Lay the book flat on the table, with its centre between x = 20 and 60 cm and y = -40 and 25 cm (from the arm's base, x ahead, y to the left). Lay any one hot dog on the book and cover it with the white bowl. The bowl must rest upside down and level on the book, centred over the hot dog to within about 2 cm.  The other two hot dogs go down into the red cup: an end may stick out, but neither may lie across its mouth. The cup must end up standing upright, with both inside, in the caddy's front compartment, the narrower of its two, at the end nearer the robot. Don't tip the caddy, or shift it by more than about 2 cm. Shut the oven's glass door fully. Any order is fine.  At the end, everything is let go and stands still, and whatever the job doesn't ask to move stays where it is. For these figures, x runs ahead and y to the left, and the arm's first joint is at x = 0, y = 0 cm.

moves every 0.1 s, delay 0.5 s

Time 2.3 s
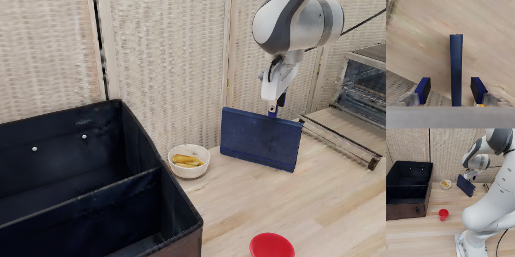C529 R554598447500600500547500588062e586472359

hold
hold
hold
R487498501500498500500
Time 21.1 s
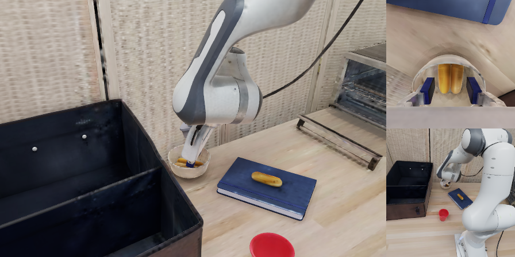C529 R501631436476597508531500595049e560491380

R499505500
R499502500500500501495
R499501500500500501495
R500501501500500501490
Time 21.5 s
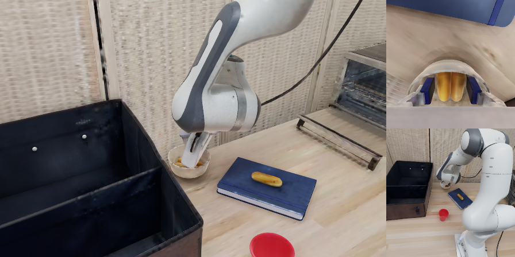C529 R501635437476597508531500595049e559494383

R500501501500500500490
R500501500500500500490
R500500500500500500495
R500500500500500500495
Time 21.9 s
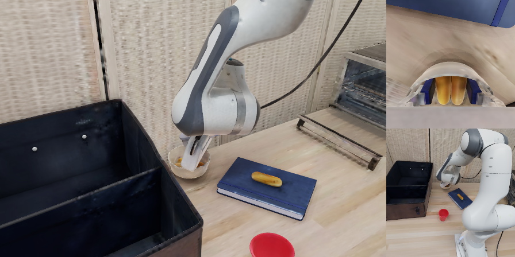C529 R501636437475597508531500595045e559495384

R500500500500500500495
R500500500500500500505
hold
hold
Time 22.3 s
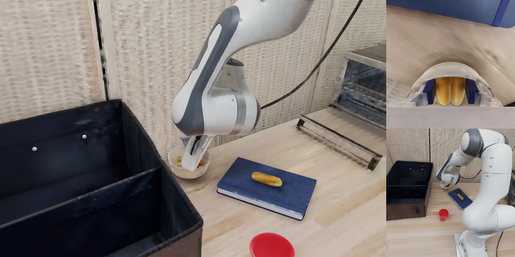C529 R501636437475597508531500595043e559495384

R500491500
R500481500
R500469500
R501465498499501499500
R501452496495502498500
R501440495491504497500
R500429493487505495500
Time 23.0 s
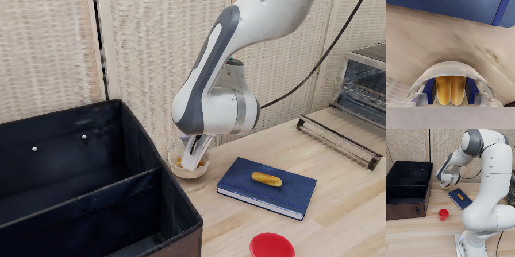C529 R501633437475597508531500595043e560493382

R500432490486506493500
R499441483484508490500
R499443478482509489500
R503448468479510486500
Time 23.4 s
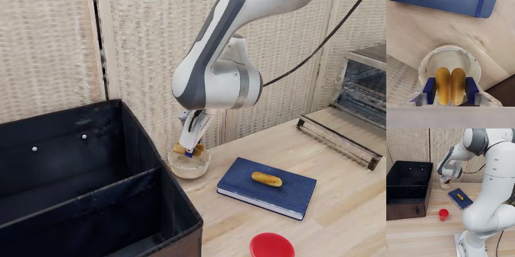C529 R500618436476597504533504594043e564485374

R506453461477511484500
R512467449477512481500
R515474443477512480500
R521486439480510480500
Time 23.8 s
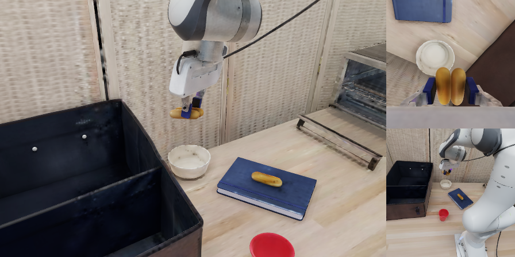C529 R499588429487597481546523586043e573475362

R524493439482509480500
R529503440484508480500
R531508441485507481500
R533514445487506482500
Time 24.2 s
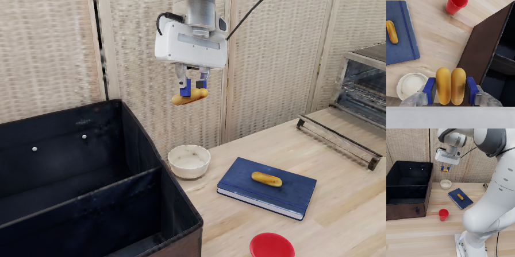C529 R503573408504586449567536566043e575474358

R534518447488505482500
R535526451489504482500
R535532455489503482500
R531542464490502482500
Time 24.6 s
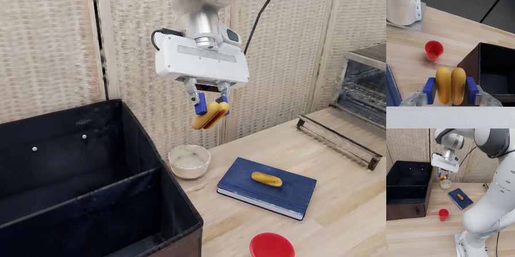C529 R512572386517569430581531550043e576473356

R527548470491502483500
R516546483494501487500
R509541492496500491500
R501520500499499496500
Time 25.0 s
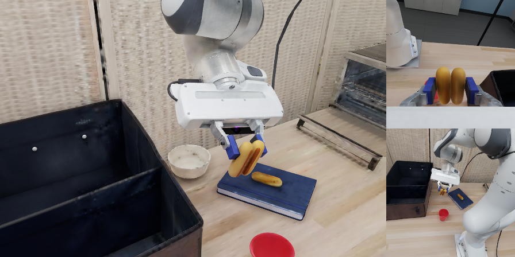C529 R527583362529546416591515539043e573474357

R501504501
R502495502
R503496500
R503500500
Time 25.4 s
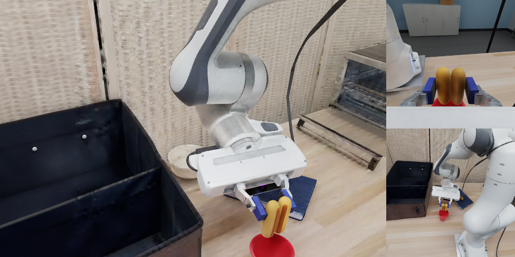C529 R535602353534530411593502536043e565480366

R502501500
hold
hold
hold
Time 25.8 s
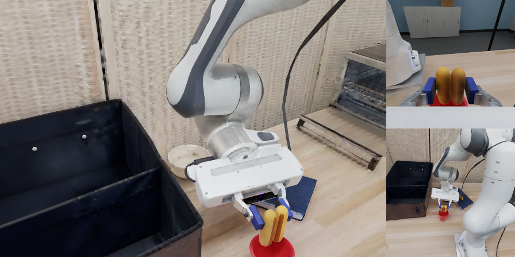C529 R534603353535530411593501537043e562483368

R501508500
R501516500
R500523500
R499522500
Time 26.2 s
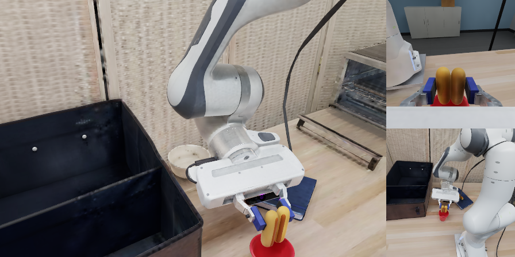C529 R535603353535530411593501537043e561484369

R499517501
R500513500
R500511501
R500510500
R499506500
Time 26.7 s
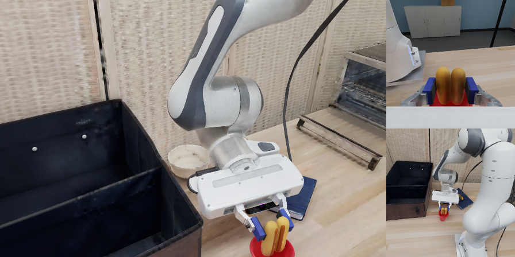C529 R535611353535530411593500537043e558487372

hold
hold
hold
hold
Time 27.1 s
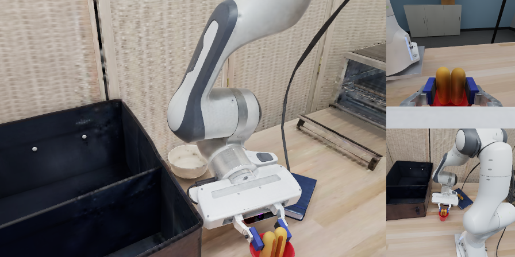C529 R535615353535530411593500537043e556490374

hold
R500499500500501500514
R500499500500501500514
R500499500500500500509
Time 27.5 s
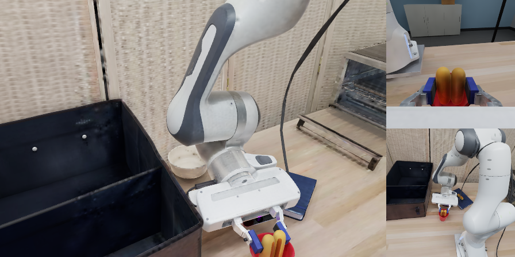C529 R535616353535530411593500537043e555491375

hold
hold
hold
R501491501
R501481501
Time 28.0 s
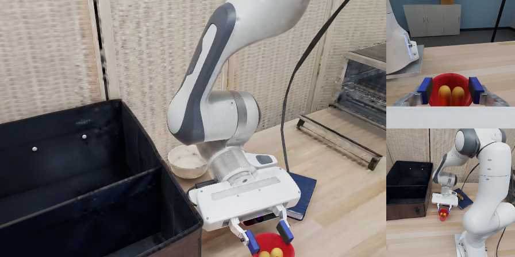C529 R535616353535530411593500537055e555490374

R500463501501499501506
R499452501502498502506
R494442501504495504505
R490438502505493505500
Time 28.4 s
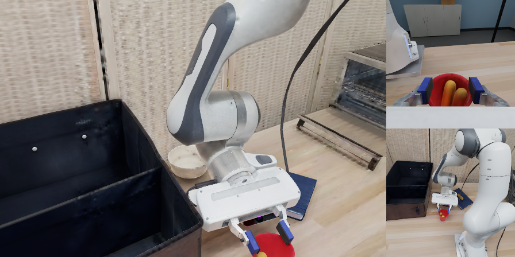C529 R535615353535529411593501537055e557488373

R483439504507491507500
R479441506507490508500
R472445508510487510507
R468448509511484512507
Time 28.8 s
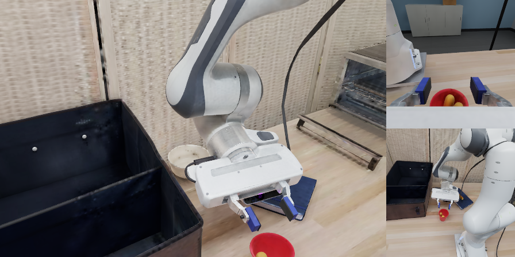C529 R534600354537532413592502539061e564481366

R471462507514481516508
R477476506515479518505
R494504502517478519507
R506522498517477519505
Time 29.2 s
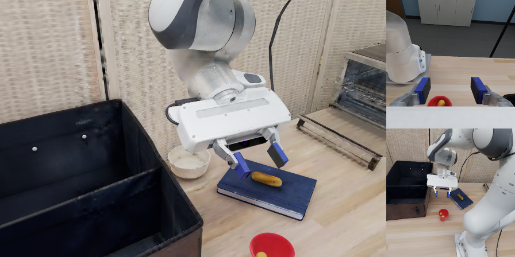C529 R525572356544548424584509554065e576471350

R521547494515480517506
R526558493513483515500
R525565494510486512500
R520565494508489511500
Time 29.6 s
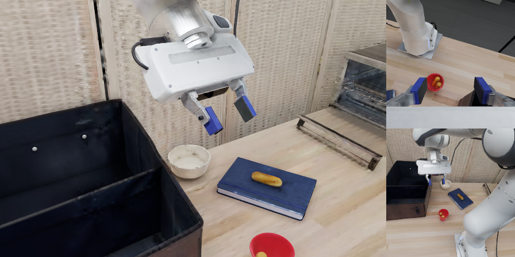C529 R515561359547574452560512579075e585469339

R514563496506492508500
R510564498505493507500
R504558499504495504500
R501551500503496503500
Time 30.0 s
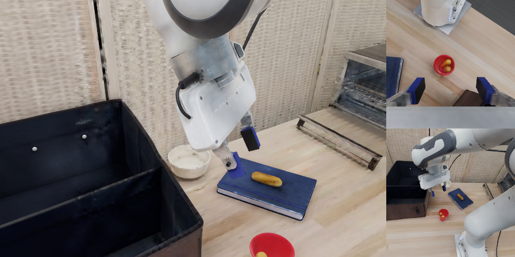C529 R524582357539590480535505594080e594467330

R499526501502498502500
R499508501
R500497500
hold
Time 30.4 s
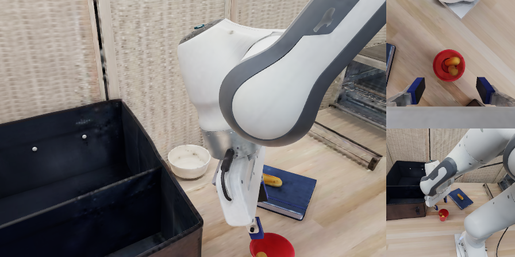C529 R529605355532594490525502597080e591468331

hold
hold
hold
hold
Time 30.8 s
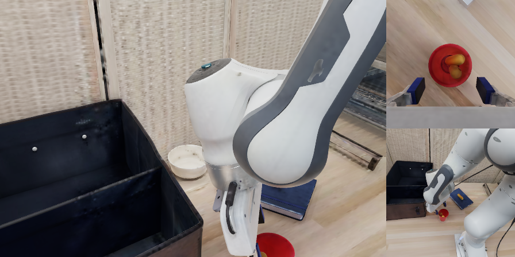C529 R529614355529595493523500597080e581469337

R499510500
R499521500
R500528501
R500527503
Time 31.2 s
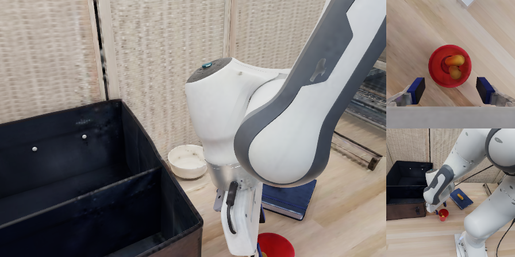C529 R529614355530595493523500597080e581469337

R502521503
R505520500
R510513499
R513507499
R514501499
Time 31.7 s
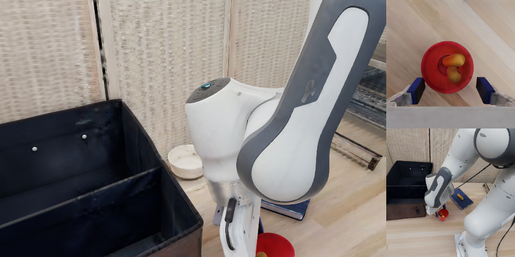C529 R529623354530595492523501597080e573471343

R514500498
R509499499500500500495
R503499501500500500495
R499499502500500500490
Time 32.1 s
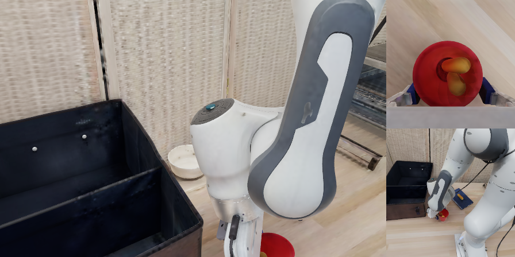C529 R531630354530595492523501597080e567474349

R500499502500499500490
R501500501500499500490
R501500501500500500490
R501500501500500500495
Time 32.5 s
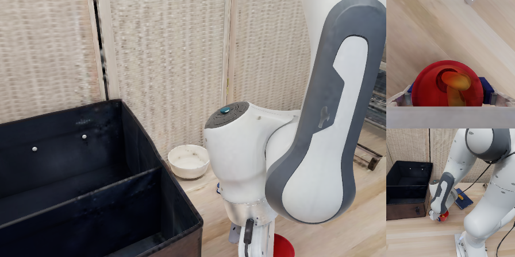C529 R536630353530595492523500597077e568474348

R501500501500500500495
R501500500500500500495
R501500500501500500505
hold
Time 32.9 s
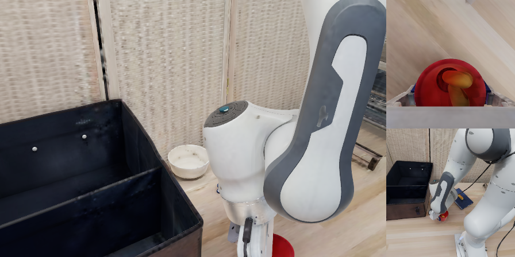C529 R535630353530595492523501597071e568474348

hold
hold
hold
R500488500
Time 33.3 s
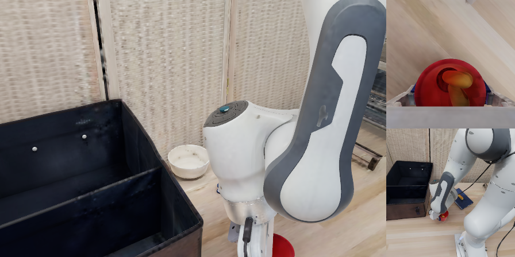C529 R535630353530595492523501597070e568474348

R500476500
R498456500
R497447499500502500500
R490440498500504500500
R484438498500504501500
